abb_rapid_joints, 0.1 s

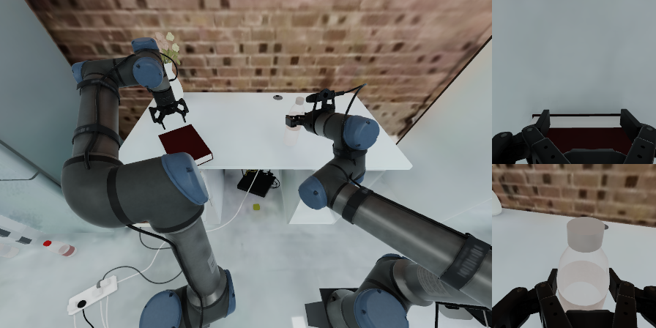R joints -53 -81 -115 -11 72 8, 590 -125 132, 87 27 -42, 30 -95 1, 62. L joints -71 -113 -55 -104 90 -14, 651 387 43, -3 -2 -100, 54 -84 0, 87. Camera 3 74 529, 65 -1 -76, -1 -100 0
T_ROB_R: MoveAbsJ [-52.7,-80.6,-115.0,-10.6,72.1,7.6], vmax, fine, tool0;
T_ROB_R: g_MoveTo 62.4;
T_ROB_L: MoveAbsJ [-71.0,-113.4,-54.9,-103.7,89.9,-14.5], vmax, fine, tool0;
T_ROB_L: g_MoveTo 87.2;

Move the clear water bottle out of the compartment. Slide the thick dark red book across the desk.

T_ROB_R: MoveAbsJ [-52.4,-79.9,-115.6,-10.8,71.9,7.7], vmax, fine, tool0;
T_ROB_R: g_MoveTo 70.0;
T_ROB_L: MoveAbsJ [-71.4,-111.9,-60.0,-100.0,89.9,-14.8], vmax, fine, tool0;
T_ROB_L: g_MoveTo 87.0;
